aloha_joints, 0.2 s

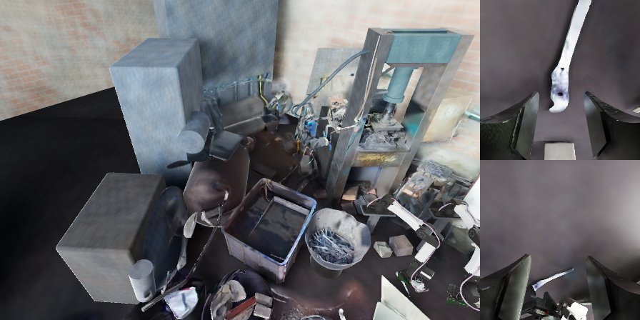R joints 172 173 99 -11 -10 -65, -413 -169 135, -12 -16 -98, -84 54 1, 62. L joints -138 190 100 6 4 26, -240 3 28, -11 -2 -99, -28 96 1, 52. Camera -1257 1092 1836, 78 5 -62, 6 -100 0
[-2.403, 3.321, 1.747, 0.104, 0.062, 0.457, 0.60, 3.000, 3.018, 1.733, -0.187, -0.174, -1.132, 0.71]

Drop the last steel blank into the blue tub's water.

[-2.405, 3.350, 1.800, 0.065, 0.055, 0.456, 0.68, 2.998, 3.024, 1.737, -0.194, -0.173, -1.134, 0.71]
